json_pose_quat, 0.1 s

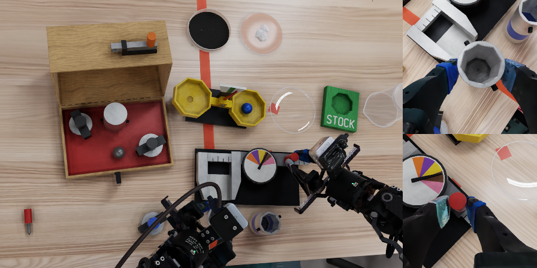R 276 -141 48, 53 48 -70, 67 -74 0, 16. L 170 14 72, 42 -58 -70, -80 -60 1, 43. Camera 152 207 873, 20 -20 -96, -4 -98 20
{"right": {"position": [0.276, -0.141, 0.048], "rotation": [0.138, -0.861, -0.333, -0.360], "gripper": 0.016}, "left": {"position": [0.170, 0.014, 0.072], "rotation": [0.179, 0.823, -0.413, 0.346], "gripper": 0.043}}

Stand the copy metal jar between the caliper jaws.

{"right": {"rotation": [0.137, -0.861, -0.332, -0.360], "gripper": 0.000}, "left": {"position": [0.172, 0.007, 0.068], "rotation": [0.185, 0.819, -0.418, 0.347], "gripper": 0.000}}
